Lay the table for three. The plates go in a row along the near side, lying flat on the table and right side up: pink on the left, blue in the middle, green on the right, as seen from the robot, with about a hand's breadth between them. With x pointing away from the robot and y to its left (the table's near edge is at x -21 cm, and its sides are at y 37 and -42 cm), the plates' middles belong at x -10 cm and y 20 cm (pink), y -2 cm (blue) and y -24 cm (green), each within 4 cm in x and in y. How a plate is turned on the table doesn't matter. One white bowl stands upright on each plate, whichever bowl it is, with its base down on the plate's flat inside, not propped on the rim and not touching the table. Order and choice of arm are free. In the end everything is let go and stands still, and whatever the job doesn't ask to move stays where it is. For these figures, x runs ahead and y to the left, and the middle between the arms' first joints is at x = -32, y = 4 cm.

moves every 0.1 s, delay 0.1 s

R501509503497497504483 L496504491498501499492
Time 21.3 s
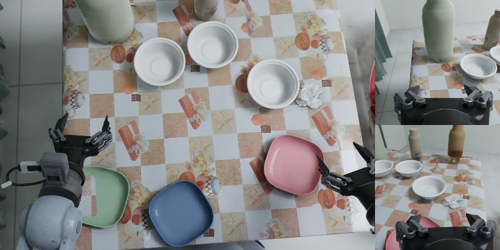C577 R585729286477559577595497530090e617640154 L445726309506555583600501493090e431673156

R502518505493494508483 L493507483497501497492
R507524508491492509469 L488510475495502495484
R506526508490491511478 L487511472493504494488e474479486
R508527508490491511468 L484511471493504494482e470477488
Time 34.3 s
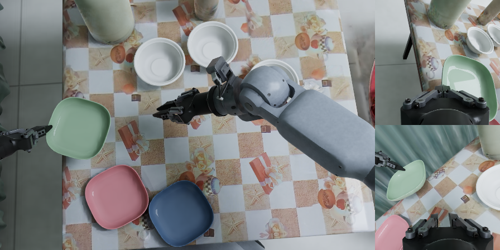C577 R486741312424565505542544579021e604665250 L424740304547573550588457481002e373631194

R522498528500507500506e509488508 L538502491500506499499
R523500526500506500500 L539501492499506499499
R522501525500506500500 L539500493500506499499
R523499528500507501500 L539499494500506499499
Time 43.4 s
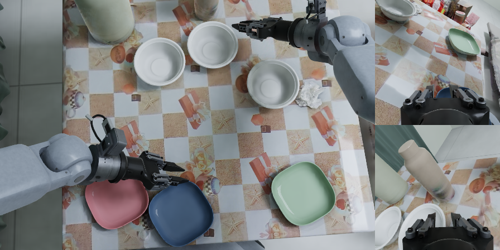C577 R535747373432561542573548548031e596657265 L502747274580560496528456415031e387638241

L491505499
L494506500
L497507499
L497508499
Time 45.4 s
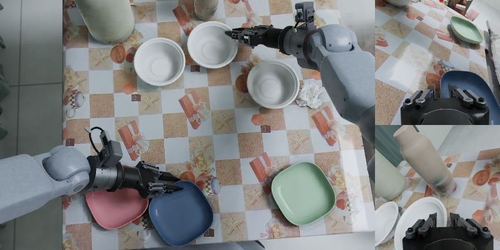C577 R530754371432560542573548548015e589660267 L500759270580560495528456415015e390644240

R500502499500500500485 L500500501500500500485
R500502499499500500494
R500502499499500500494
R501502499500500499494
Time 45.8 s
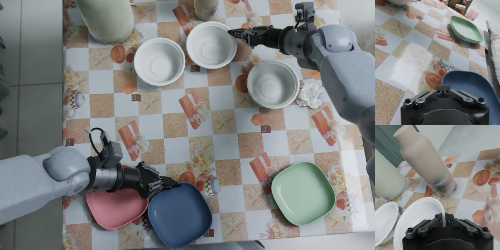C577 R530754371432560542573549548007e590660267 L500760270580560495528456415002e390644240

R501495499 L500493501
R501488498 L500486501
R500477498 L501475501
R498469499 L502468502
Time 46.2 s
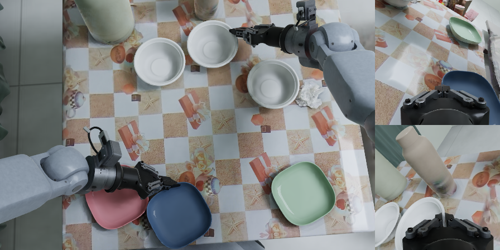C577 R531750371433562542574548548007e594659265 L499755270580560494528455415002e388642240

R496479500 L502477503
R496493499 L502491502e496499494
R498500499 Le498503495
hold
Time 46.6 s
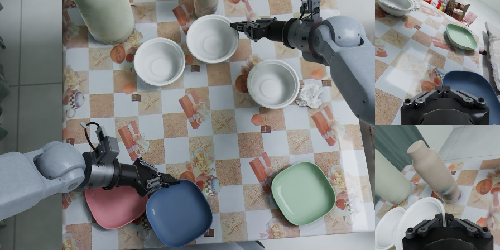C577 R531744371432561542573548549007e599657263 L499750271580560495528456415002e386639238

hold
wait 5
R503492493 L511500504
R507485487 L521500507501500501499
R512484479 L530500512
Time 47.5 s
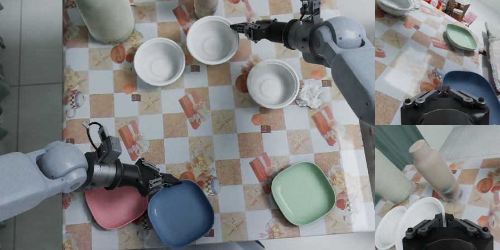C577 R533742368433561542574548548007e604657260 L503750272580560495528456415002e388641240

R512487472500500501494 L533500513500500501499
R513491468 L534504515
R513493468 L532507516501499502499
R513494469500499501494 L522516512e520519507
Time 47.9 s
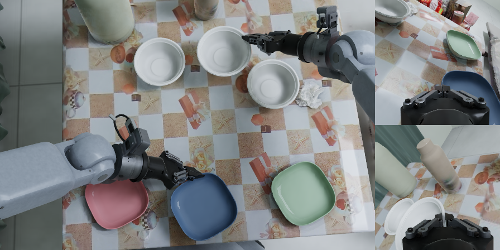C577 R539738357433561542573548547007e616654250 L517751276578562495529457415002e395647245

R514495469 L516521508e519520503
R515496470 L505522504
R515496469500500501494 L501517503
R514497469 L499510503
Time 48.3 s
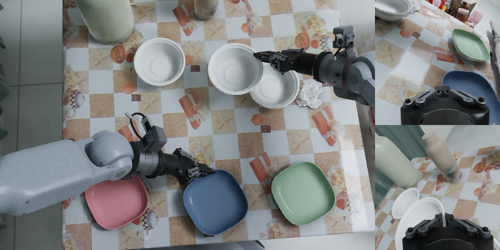C577 R546737344432560541573550548007e625650240 L521758278578562496529457415002e401652247

R515498469 L499504501
R515498469500499501494
R516498469
R516499470
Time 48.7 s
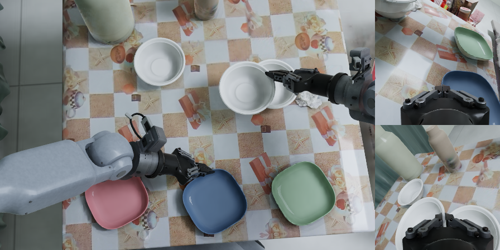C577 R553737332431560541572550548007e632645231 L521759278578562496530457415002e401653247

R515499469499500501494
R515499469
R515499469
R515500468
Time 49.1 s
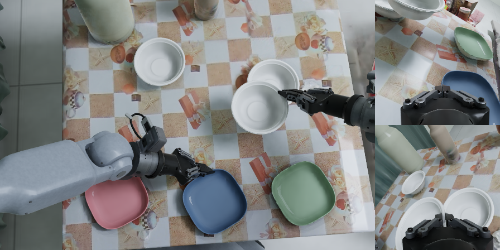C577 R560737319431560541572551547007e638638224 L521759278578562496530457415002e401653247

R515500468e509485481
R515502467499500501494e508486482
R515501469
R516502469
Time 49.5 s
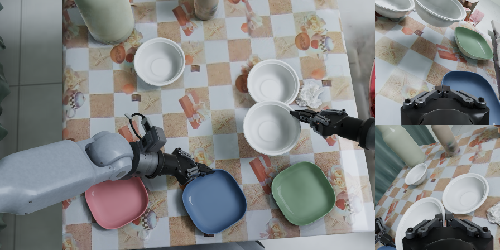C577 R566737307431559541572552547007e641631217 L521759278578562496530457415002e401653247

R516502468500499501494
R516504467
R517506467
R516506467
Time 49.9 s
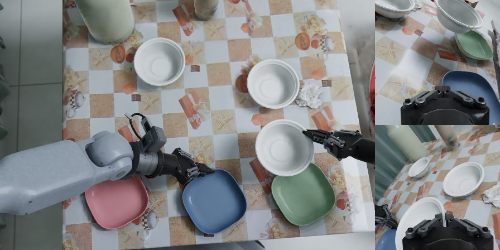C577 R574738295430558541571552548007e644624214 L521759278578562496530457415002e401653247

R515506467498500501494
R516508468
R518511469
R517514471
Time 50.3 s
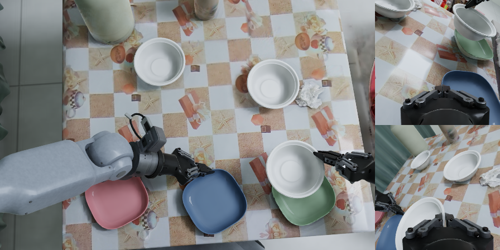C577 R580741282429558540570554547007e645621212 L521759278578562496530457415002e401653247

R514515476
R511512483
R507513489
R504513493
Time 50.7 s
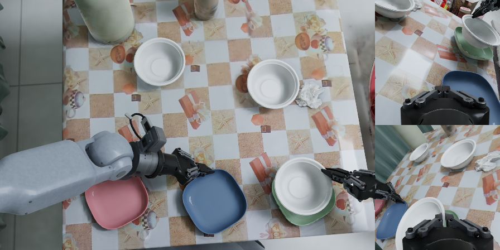C577 R584746275429558540570554547007e644622210 L521759278578562496530457415002e401653247

R503512494
R503510495e497510494
R503508496e498509494
R502506499
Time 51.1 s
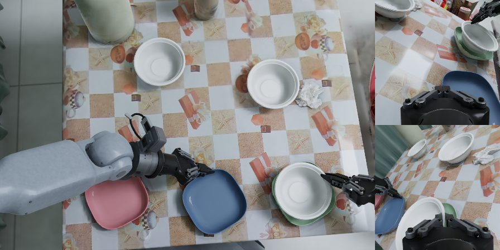C577 R584750273429558540570554547007e644625209 L521759278578562496530457415002e401653247

R502506500
R501507500
R502506501
R501503501
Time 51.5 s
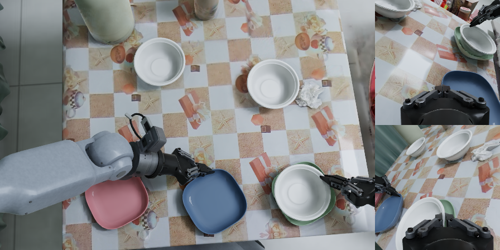C577 R585753273429558540570554546007e643628209 L521759278578562496530457415002e401653247

R501501501
hold
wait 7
R501501500500500501514 L500500500500500500517
R501501500500500501512 L500500500500500500517
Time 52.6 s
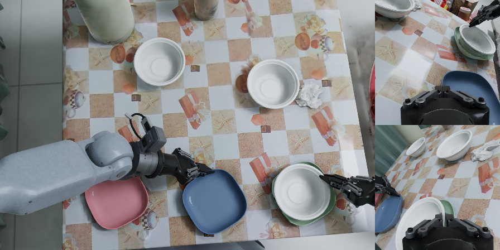C577 R585753273429558540570554547008e643628209 L521759278578562496530457415004e401653247

R500499499500500500509 L500500500500500500513
R498498500
R497498499
R497498499
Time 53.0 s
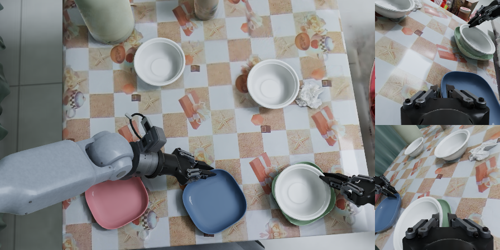C577 R586754273430559540571553546017e643627209 L521759278578562496530457415017e401652247

R497498499
R501489501 L499491505
R505481504 L497481509
R505475508497505501500 L495473514500498500500
R500473511494510502500 L494470516500497499500
R493477514492512502505 L491474520500495499500
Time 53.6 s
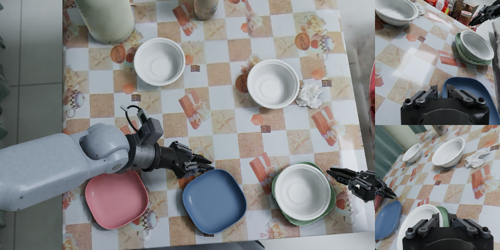C577 R589745277433560543574556538017e645620210 L519751283578562497532457416017e398648247

R489482517491514502505 L487479525500493499500
R486485519492514503505 L484485527500492499505e489496489
R485489520492514502500 L483488528500491500505e490498489
R485491522492514502500 L483491527500491499505
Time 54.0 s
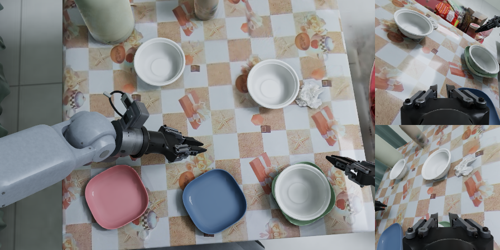C577 R586741285443566549579560512023e646613211 L512744294579562506541456420021e393645244

R483490524492514503500 L483493528500492499500
R485493524492514502505 L481496529500492500500
R484493525492514502505 L480496530500492500500
R483494525492514503506 L480497531499492499500
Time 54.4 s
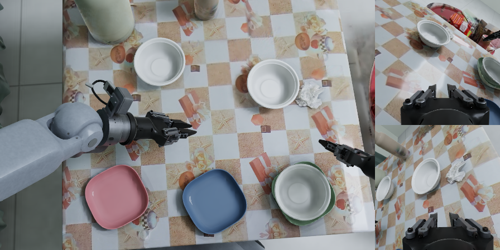C577 R582740294454573551578560485027e646614211 L506741305578561515549455425023e391644243

R483494525493514502500 L480498531499492499500
R483496525493515502500 L479499531500491500505
R482496525493515503500 L480498531500491500505e499504494
R484497526493515502500 L479499531500492500505e500506495
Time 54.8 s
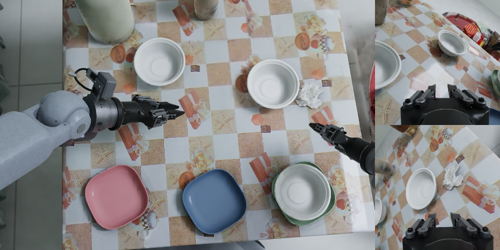C577 R577740304464579550571558460030e644622212 L498740318577560524557454432027e391644242

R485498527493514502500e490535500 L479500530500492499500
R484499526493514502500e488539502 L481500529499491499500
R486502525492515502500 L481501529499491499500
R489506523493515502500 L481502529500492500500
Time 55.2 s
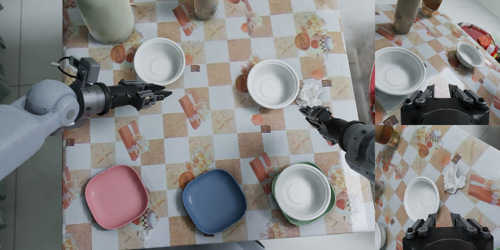C577 R572742313474585546559551438030e640636213 L490740330574559532564453439029e392645242

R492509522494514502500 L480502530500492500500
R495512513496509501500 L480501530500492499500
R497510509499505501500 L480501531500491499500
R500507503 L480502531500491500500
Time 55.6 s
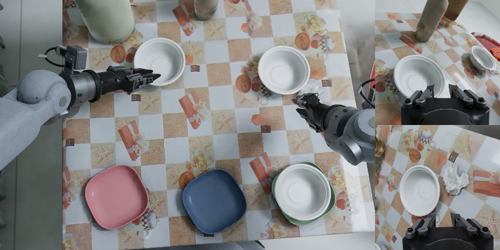C577 R569746319479587544549548427030e635646216 L482741342570558540570452447029e394647243

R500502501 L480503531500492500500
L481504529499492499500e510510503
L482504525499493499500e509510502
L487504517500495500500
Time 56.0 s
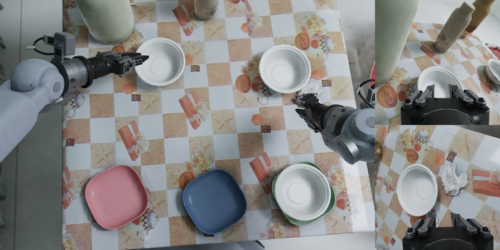C577 R569747319479588544549548427030e634647217 L474742354566558547575451455029e397649245

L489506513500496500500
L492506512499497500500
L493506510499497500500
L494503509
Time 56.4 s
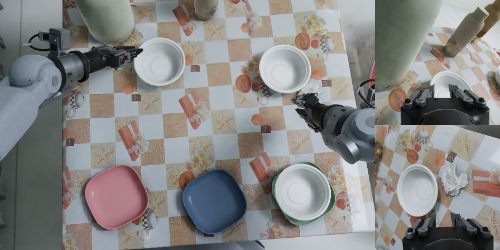C577 R569747319479587544549548427030e634647217 L471744358564558550577451459029e399651246

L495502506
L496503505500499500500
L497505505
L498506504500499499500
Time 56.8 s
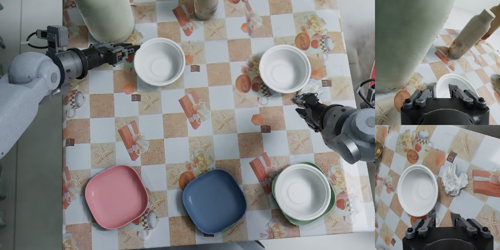C577 R569747319479587544548548427030e634647217 L470746360563558551577451460029e401651248

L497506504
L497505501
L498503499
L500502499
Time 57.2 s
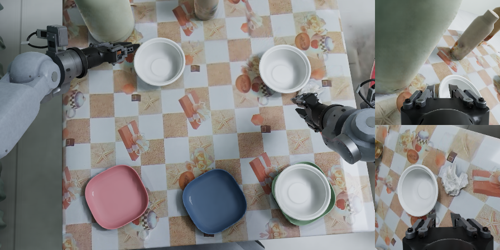C577 R569747319479587544548548427030e634647217 L469747362563558551577450460029e402652249

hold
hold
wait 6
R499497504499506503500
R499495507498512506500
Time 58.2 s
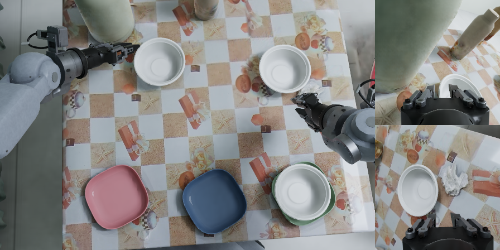C577 R569747319479587544545548425030e633648217 L469747361563558551577450461029e403652249

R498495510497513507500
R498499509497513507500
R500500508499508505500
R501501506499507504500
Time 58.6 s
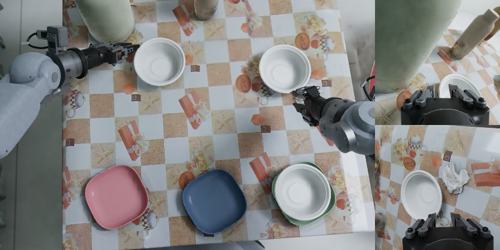C577 R568745323478587545527550418030e631652216 L469747361563558551577450461029e403652249

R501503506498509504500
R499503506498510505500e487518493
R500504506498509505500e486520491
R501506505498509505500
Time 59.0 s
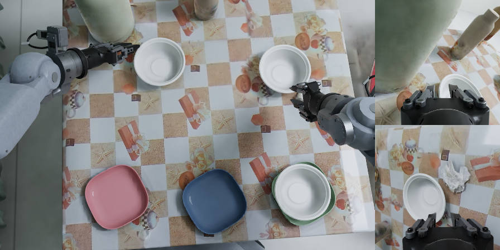C577 R567745326478586546513549414030e628656215 L469747361563558551577450461029e403652249

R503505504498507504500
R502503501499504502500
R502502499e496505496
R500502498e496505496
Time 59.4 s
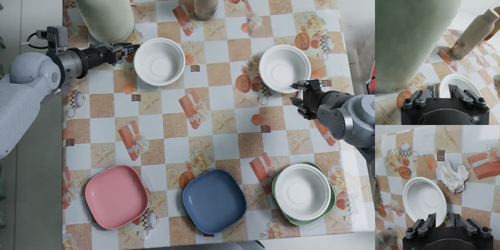C577 R568746327478586546505548412030e626659214 L469747361563558551577450461029e403652249

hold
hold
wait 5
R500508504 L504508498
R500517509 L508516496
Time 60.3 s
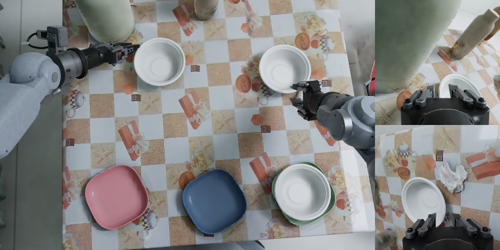C577 R568748327478586546505548412030e624661214 L469748362563558552577450460029e403653249

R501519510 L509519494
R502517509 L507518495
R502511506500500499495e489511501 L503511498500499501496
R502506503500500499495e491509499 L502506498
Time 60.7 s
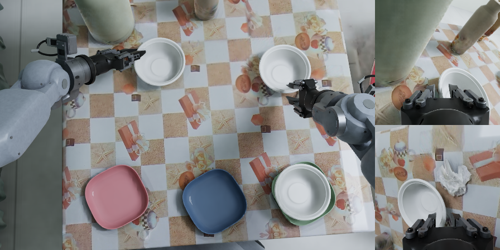C577 R568754331478586546506548412029e621664216 L473755360563558551578450461028e407656249

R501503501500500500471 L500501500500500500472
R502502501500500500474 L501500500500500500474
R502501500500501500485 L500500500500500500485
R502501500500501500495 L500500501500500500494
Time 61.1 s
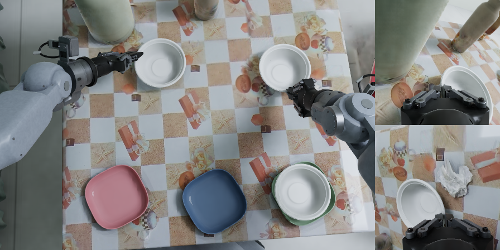C577 R568754331478586546506548413006e619666215 L473755359563558551578450461007e407656249

R501501500500500500495 L500500501500500500494
R501501500499500500495 L500500501500500500494
R501494500 L499493500
R501487500 L499486500
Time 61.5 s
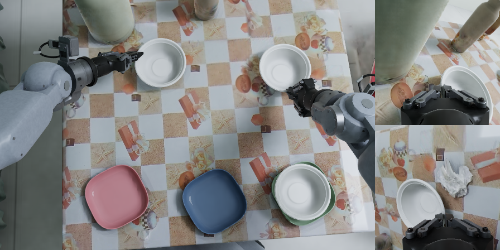C577 R568754331478587545506547412006e620665216 L473755359563558551577450461007e406655249

R501476502 L500475501
R501469502 L502466503
R501479502e502498496 L503475503
R500493501e498503496 L503489502
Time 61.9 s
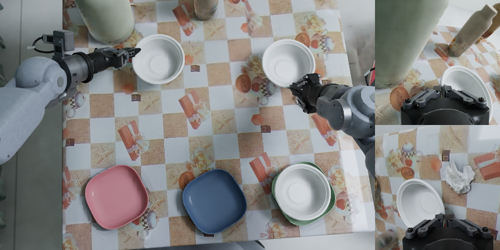C577 R568744331478586545506548412006e622663215 L472745360563558552578451461007e402653247

R499501499 L502499500
hold
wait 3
R496495492 L498494492
R492490484501498500495 L495489483
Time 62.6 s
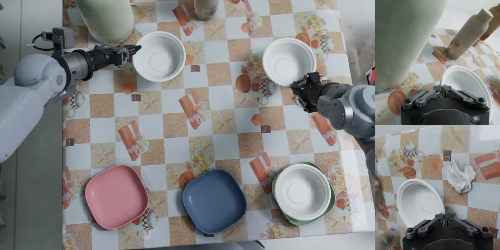C577 R567744330478586545506547412006e622663213 L473745359563558551578451461007e399651245

R487491475501496500495 L492490474
R485493471500495500495 L492492469
R483495468500494500495 L492494466
R484496468500495500495e504495479 L492495466499500500494
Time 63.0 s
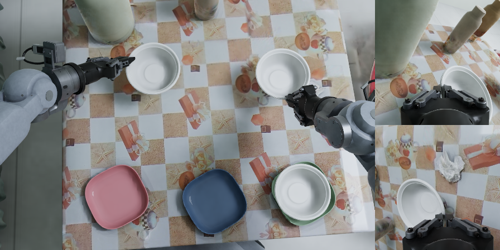C577 R562741319475586544512548413006e625660207 L468742347563558551578451461007e391648237

R483498467500495500495e502496479 L493496466
R482498468500494501495 L493496467
R483498468500494501495 L492497466e485494474
R484499468500494500495 L491498466499501500494e486493474
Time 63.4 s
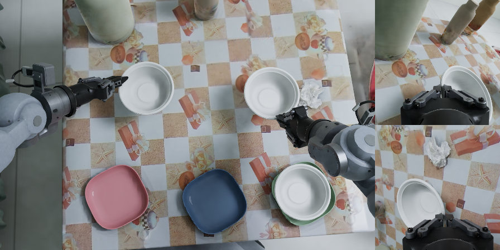C577 R555740306471586542518548414006e627657200 L464741333562559551578451462007e384644227

R483499468500494500494 L492498467
R483500467500494501494 L491497468499500500494
R483501466500494501494 L491499466
R483502465500494500494e502493484 L491499466
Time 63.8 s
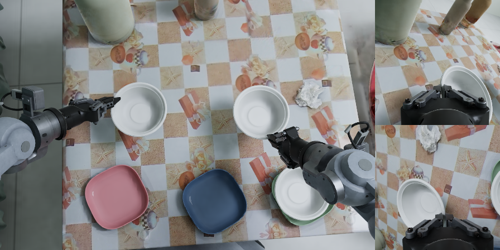C577 R549740293468586540525549417006e629653195 L460740320562560550578450462007e378639218

R482501466500494500494e500494485 L491501465
R481500467499495501494 L491501465499500501494
R482501467499495501494 L492501465
R483502466500494500494 L492501465
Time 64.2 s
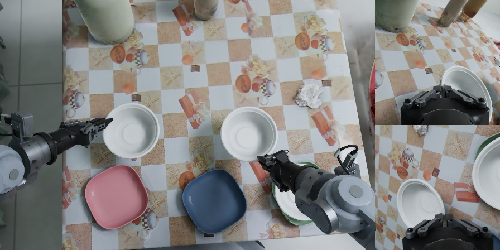C577 R542740280464586538532549419006e630650190 L456741306562561550579451463007e374633211

R483503466500494500494 L491503464498501500494
R482503466499494501494 L491503464
R483503466499494501494 L491502466e495487483
R483504466500494500494 L492504465e495488484
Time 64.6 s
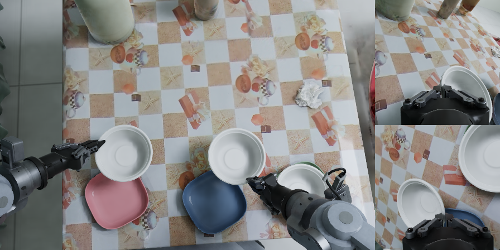C577 R536741267461585535539549422006e631647186 L452742292562562549579450463007e372627205

R483505465500495500494e497498487 L491504466499500500494
R483506466499495501494 L491505467
R484509468499495501494 L492509468
R486510474499496501494 L494510472498500500494
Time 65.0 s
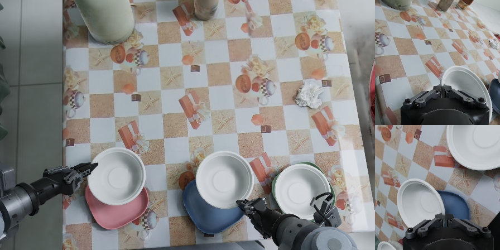C577 R530743255459585532545550426006e630647182 L448745280562562549579450464007e370623201

R490510478499497500494 L494508479
R494511486500498500494 L495509487
R496512489499498500494 L497511491
R498512491 L497511493
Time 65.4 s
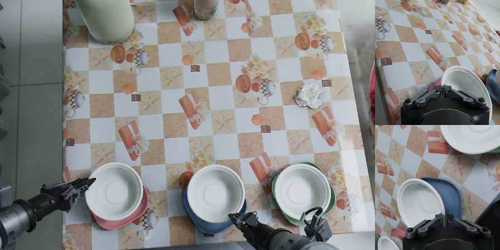C577 R526748248457585530547550427006e629648180 L447748273561563548579450464007e370622200

R498510494 L498509494
R498508495 L498507495
R499507497 L499506497
R499507499 L499507499
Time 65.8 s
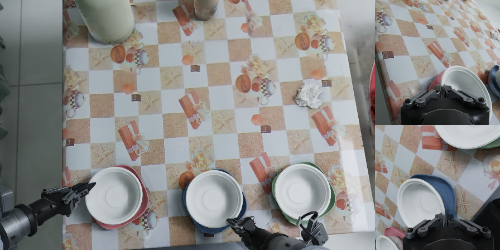C577 R526751247457585530548549427006e628649180 L446752272561563548579450465007e371625200

R499508499 L500508500
R500508499 L500507499
R500505499 L499504499
hold
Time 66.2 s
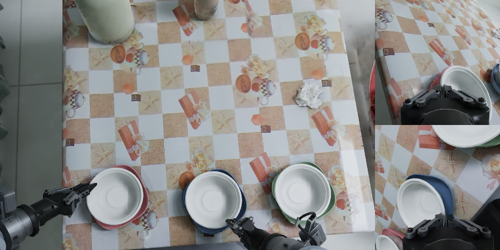C577 R526753247457585530548549427006e627650180 L446754272561563548579450465007e371626200

hold
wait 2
R500501499500499500514 L500500499500500500514
R500501499500500500512 L500500499500500500512
R501500500500500500510 L500500500500500500509
